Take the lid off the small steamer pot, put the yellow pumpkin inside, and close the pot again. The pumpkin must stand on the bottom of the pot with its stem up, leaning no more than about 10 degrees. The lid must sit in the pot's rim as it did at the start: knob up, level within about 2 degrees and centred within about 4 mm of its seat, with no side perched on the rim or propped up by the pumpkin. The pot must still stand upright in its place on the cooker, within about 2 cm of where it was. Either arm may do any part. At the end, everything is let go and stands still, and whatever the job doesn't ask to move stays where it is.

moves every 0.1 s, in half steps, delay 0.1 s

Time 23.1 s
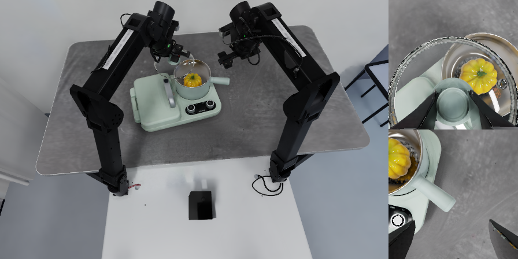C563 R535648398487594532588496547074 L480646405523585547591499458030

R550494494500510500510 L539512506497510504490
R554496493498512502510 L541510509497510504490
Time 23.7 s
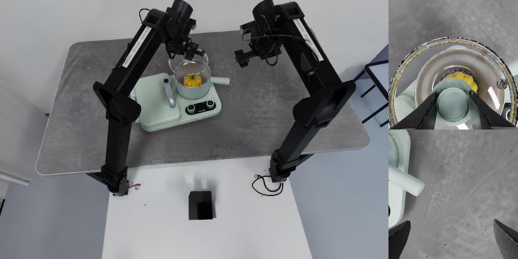C563 R550647396492594533593496536084 L492647407526586544587499451030

R525496496500504502500 L517522505498504502490
R521496495500504502500 L515520507
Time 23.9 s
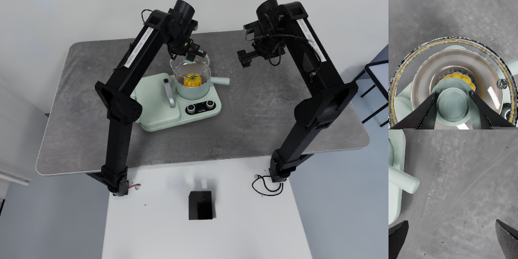C563 R553646396493594533594495534087 L493648407526586544587499450030

R517498495 L513520506500504502490
R509498495 L512514504
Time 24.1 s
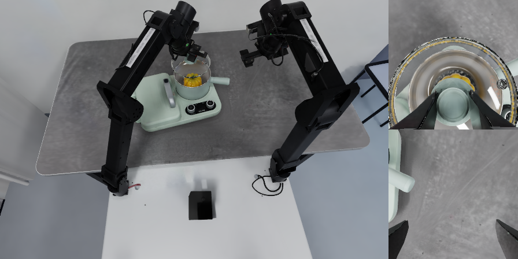C563 R555646396493594533595496532087 L494649408526586543586499450030

R504498499 L508518501
L504524501
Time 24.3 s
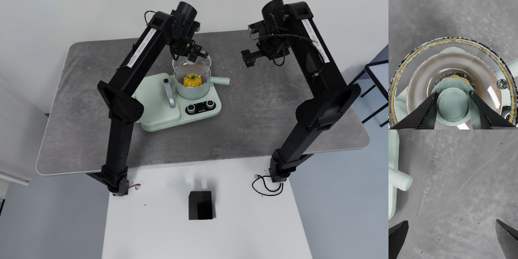C563 R556646395493594533595496532087 L495650408527586544586499449030

L504524501
L504512501
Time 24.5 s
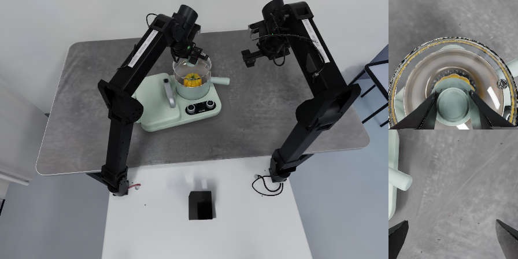C563 R556646395493594533595496532087 L495653408526587542586499449030

L502504500
hold
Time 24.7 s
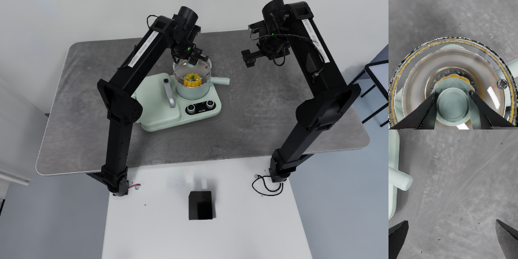C563 R556646395493594533594496532087 L495653408526587543586499449030

hold
hold
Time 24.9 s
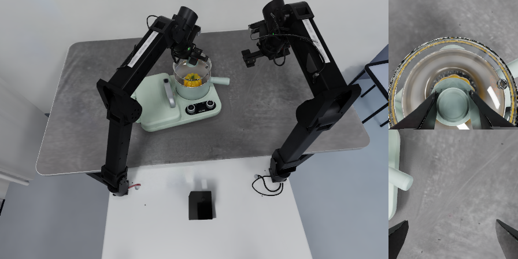C563 R556646395493594533594496533087 L495653408526586543586499449030

hold
hold
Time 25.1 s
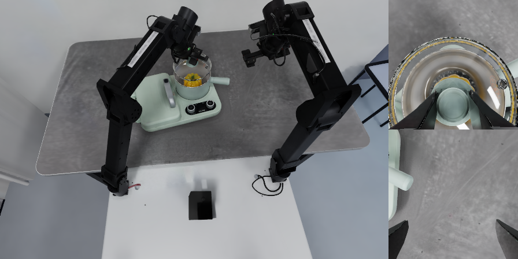C563 R556646395492594533594496533087 L495653408526586543586499449030

hold
hold
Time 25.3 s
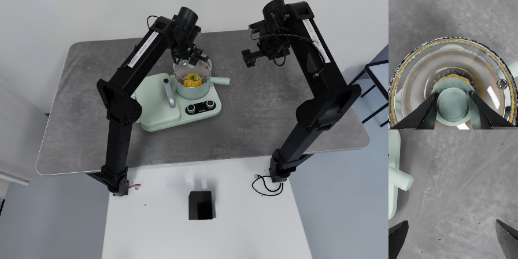C563 R556646395492594533594496533087 L495654408526586543586499448030

hold
L500514500
L500526500
L500520500
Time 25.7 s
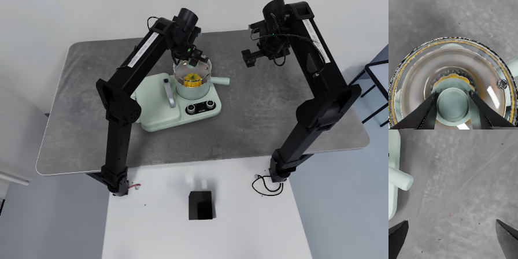C563 R556646395492594533594496533087 L495655407526587543586499448030

L502516502
L502514502
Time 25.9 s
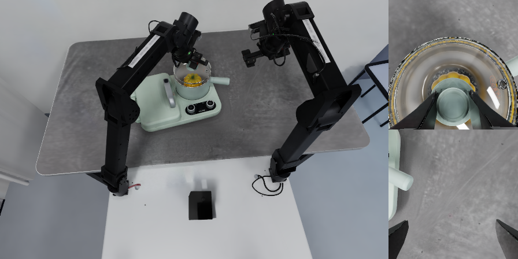C563 R556646395492594533594496533087 L495658407526587542586499448030

L502516502
L500516502
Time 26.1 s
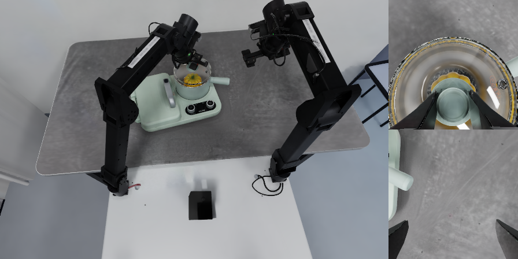C563 R556646395492594533594496533087 L495659407526587542585499448030

L500510502
L500510502
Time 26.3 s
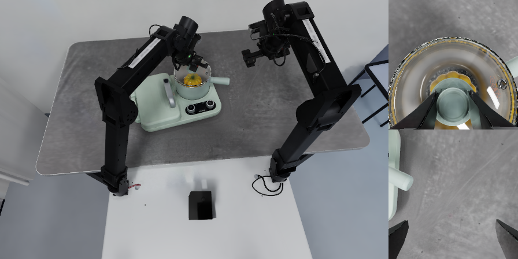C563 R556646395492594533594496533087 L495661407526587542585499448030

L500512502
L500514502
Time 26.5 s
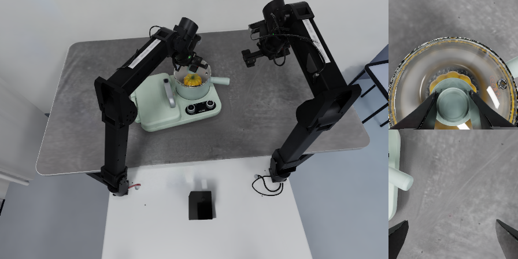C563 R556646395492594533594496533087 L495662407526586543585499448030

L499508504
L500508502
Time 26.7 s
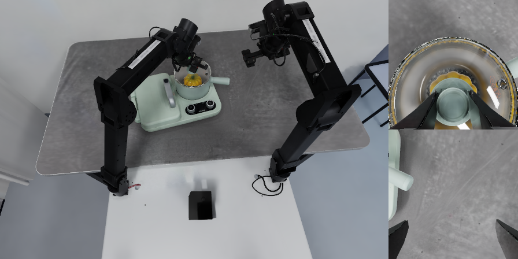C563 R556646395492594533594496533087 L495662407527586543585499448030

L500508502
L500508502
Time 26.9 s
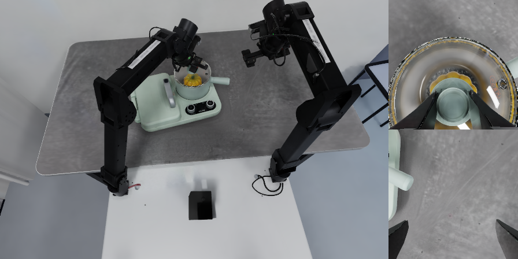C563 R556646395492594533594496533087 L495662407527586543585499448030

L500508502
L500508502
L500508502
L500506502
L500506502
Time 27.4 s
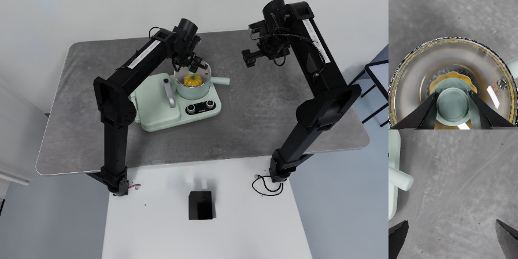C563 R556646395492594533594496533087 L495662407527586543585499448030

L500506502
L500506502
L500504502
L500504502
L500504500
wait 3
L500502500500502502524
L500504500500502502524
L500502498498502502520
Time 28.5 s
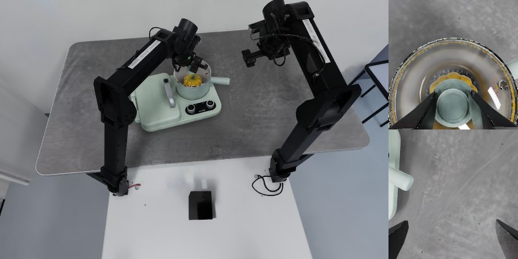C563 R556646395492594533594496533087 L495663408527586544585499448041

L497498493
L497496493
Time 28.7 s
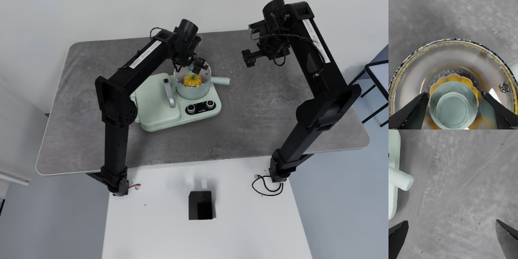C563 R556646395492594533594496533087 L495663408527586543585500448052

L499496496
L499496496
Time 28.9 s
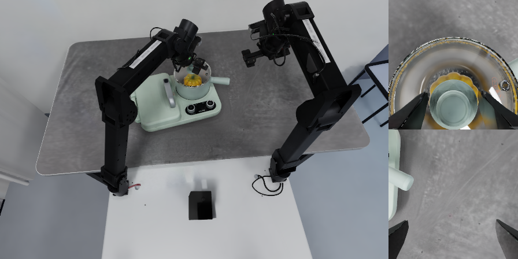C563 R556646395492594533594496533087 L495663408526586543585500448052

L492476487500500498511
L485456477500500498511
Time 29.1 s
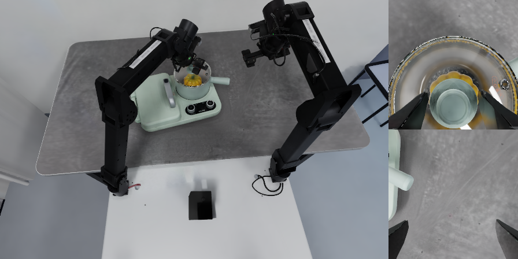C563 R556646395492594533594496533087 L495663407526587542585500447054

L479434468498498502521
L478426462493498503515
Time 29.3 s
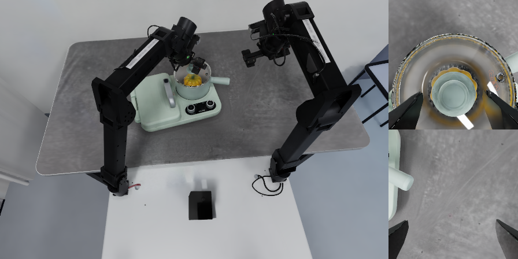C563 R556646395492594533594496533087 L494660406526587542585500447062

L476436460491498505519
L478450462487498506512
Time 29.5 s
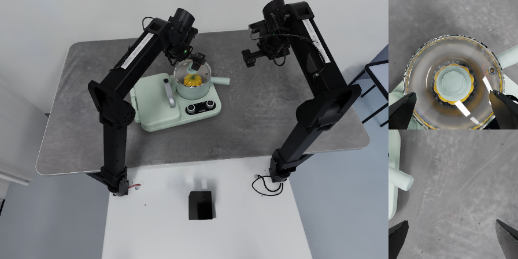C563 R556646395492594533594496533087 L492650402526587542585500447079

L486480475489498504507
L492502485491500505500
